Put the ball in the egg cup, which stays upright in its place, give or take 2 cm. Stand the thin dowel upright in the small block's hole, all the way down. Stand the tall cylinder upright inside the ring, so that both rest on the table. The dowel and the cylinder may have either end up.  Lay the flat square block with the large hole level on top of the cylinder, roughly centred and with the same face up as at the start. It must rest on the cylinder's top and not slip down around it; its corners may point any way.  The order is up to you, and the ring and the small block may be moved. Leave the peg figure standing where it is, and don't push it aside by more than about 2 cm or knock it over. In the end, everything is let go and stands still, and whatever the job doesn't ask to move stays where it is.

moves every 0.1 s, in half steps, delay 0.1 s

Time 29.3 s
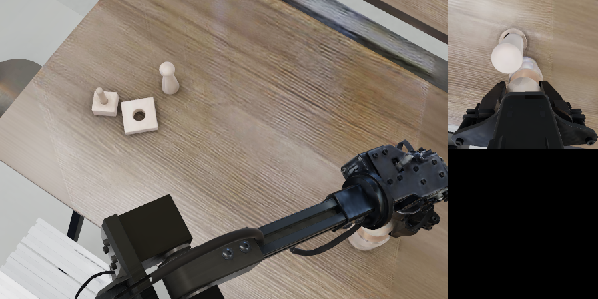C571 R542668287498600498406499534040

R504496494
R504496494
R502498496
hold
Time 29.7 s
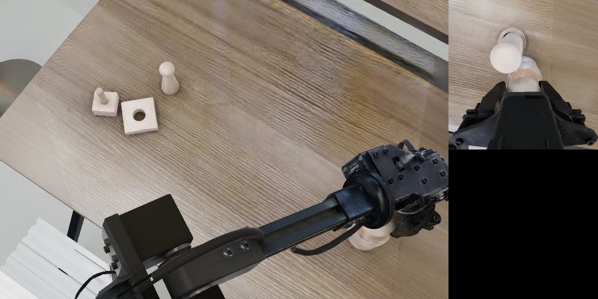C571 R542668287498600498406499534040

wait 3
R498514498500504500490
R498528498500508498490
R496530504
R490526510500500502490
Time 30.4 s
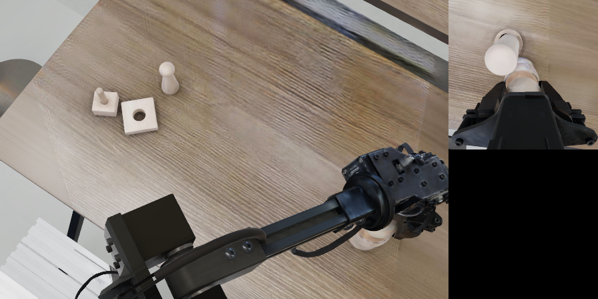C571 R543671286500600498407501536040

R492518510
R496510508
R496508504500500500514
R498506502500500500513
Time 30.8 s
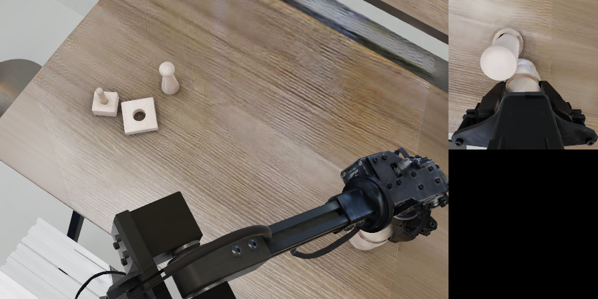C571 R543672286500600498407500536040

R498504502500500500511
R498504502
R496504504
hold
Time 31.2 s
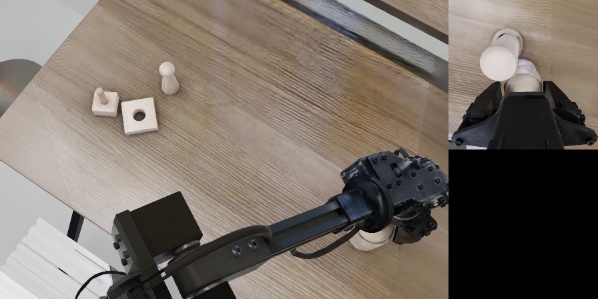C571 R543672286500600498407500536051

R498504502
R506474498502502498500
R510446494502504496500
R488432507502508498500
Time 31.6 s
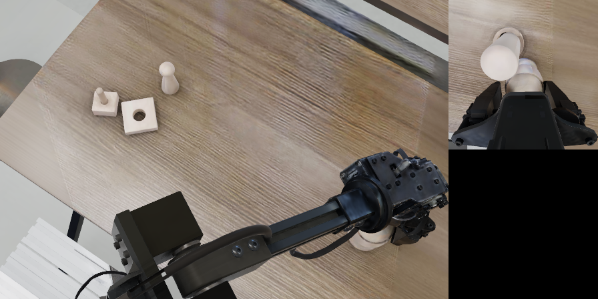C571 R542670286497600496407498538051

R473428523504510496500
R454454532504514496500
R440482541502518496500
R430494543502518498500
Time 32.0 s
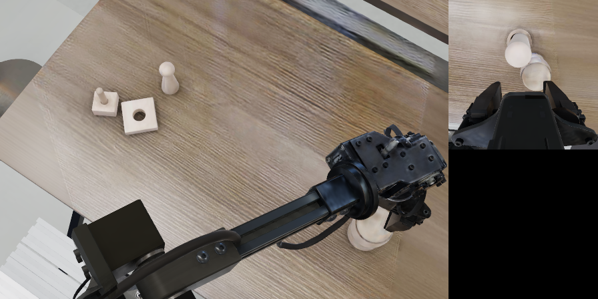C571 R535662290498600498414499550051

R451496530502508498500
R455494530502506496500
R444498535502518498500
R432502541502518500500
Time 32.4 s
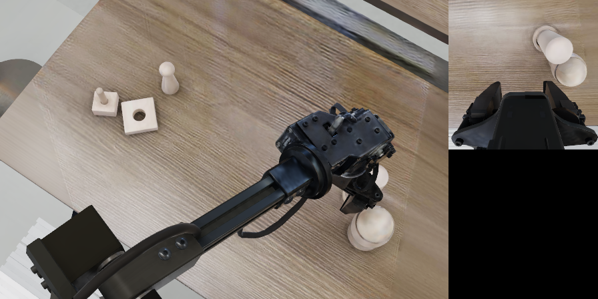C571 R523663297497600498423500564051

R455498530502506498500
R452498532502506498500
R442502535502518498500
R432504539502516498500
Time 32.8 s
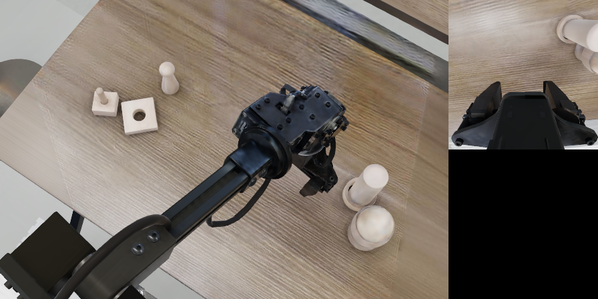C571 R515664302497600498431500572051

R453500528502506498500
R453506526502506498500
R442514531500516500500
R432516537498516502500
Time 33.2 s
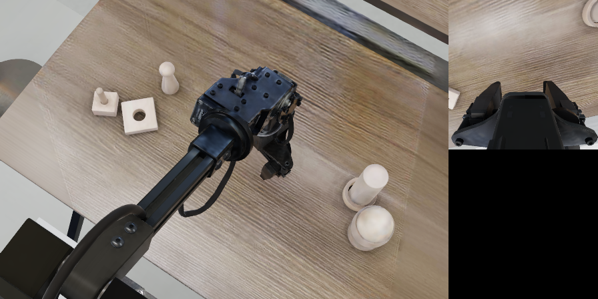C571 R504666308498600498442500582051

R451510528500506500500
R451508530502506500500
R442510537502518500500
R434512543502516500500
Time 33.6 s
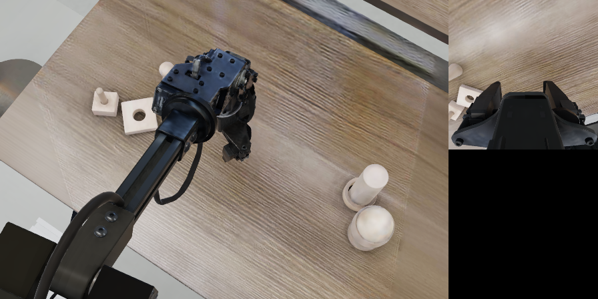C571 R495667313498600500452499588051

R453508530502506500500
R451512528502508500500
R442518535502518500500
R432524537502516500500
